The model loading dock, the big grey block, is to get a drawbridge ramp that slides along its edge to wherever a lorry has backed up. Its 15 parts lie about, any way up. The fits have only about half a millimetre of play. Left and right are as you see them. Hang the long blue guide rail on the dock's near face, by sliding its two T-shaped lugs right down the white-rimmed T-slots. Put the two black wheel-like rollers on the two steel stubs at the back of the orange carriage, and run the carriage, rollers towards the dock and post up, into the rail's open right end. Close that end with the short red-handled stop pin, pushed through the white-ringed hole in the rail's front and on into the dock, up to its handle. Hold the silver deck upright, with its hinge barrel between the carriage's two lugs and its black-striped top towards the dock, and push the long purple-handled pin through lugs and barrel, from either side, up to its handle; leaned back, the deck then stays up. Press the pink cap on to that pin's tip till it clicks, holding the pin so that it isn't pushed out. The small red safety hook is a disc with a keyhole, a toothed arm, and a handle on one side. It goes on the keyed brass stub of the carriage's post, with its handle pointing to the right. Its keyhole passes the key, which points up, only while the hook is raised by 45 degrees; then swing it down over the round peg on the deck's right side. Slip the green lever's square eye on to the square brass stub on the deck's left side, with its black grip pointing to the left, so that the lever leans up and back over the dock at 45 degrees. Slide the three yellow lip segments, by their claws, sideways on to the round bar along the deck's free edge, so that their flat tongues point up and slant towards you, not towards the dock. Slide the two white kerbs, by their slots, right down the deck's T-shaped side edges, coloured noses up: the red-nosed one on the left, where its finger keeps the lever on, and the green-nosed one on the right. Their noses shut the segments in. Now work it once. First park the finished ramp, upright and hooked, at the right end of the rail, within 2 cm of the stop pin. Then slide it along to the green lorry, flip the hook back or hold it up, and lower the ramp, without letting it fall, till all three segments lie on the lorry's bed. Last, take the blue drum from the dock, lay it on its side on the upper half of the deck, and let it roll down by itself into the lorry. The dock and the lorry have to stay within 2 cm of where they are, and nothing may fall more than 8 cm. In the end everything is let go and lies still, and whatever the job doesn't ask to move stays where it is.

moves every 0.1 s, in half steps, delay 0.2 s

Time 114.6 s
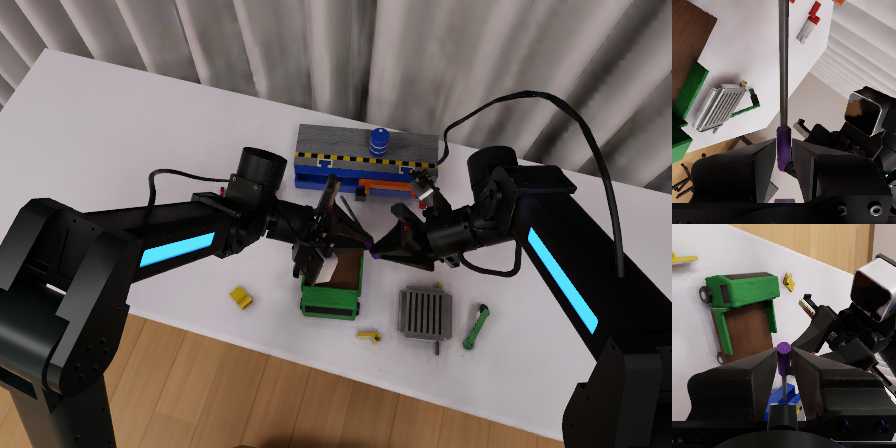C567 R516655305421561496440422517012 L516657310594532487534422553012

R500500500500500500511
R500500500500500500509
R502506500
R502506498
R502506498
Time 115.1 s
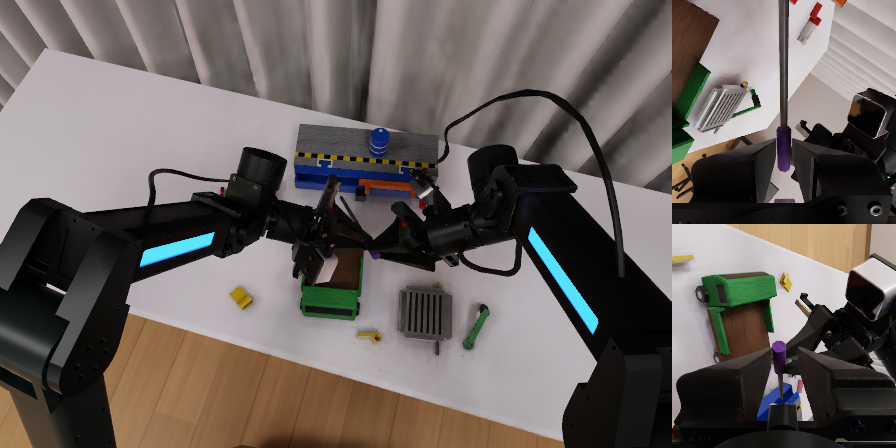C567 R516654306420560497441421517021 L516658310594532488534422553012

R510500498
R518492501
R523484502
R523484502
R522484500
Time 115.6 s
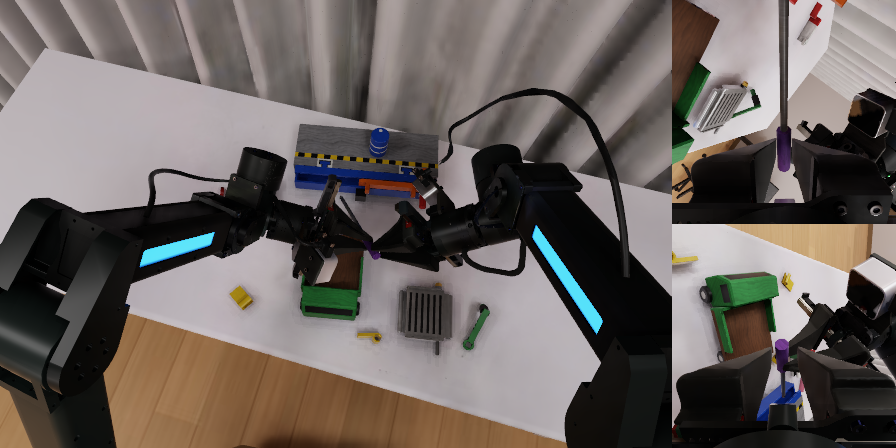C567 R517653306420560497440422518021 L516658310594532488534422553012

R522484500
R514490499
R506496499
hold
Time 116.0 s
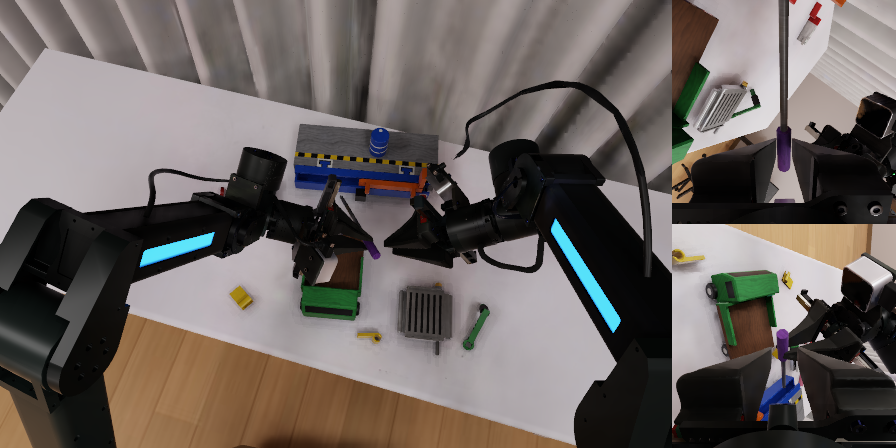C567 R521651306420560497440422518021 L516658310594532487534422553012

hold
hold
R514490501 L480502504
R527482501504500497500 L459504508
R549486489512504490500 L429512513499496506490
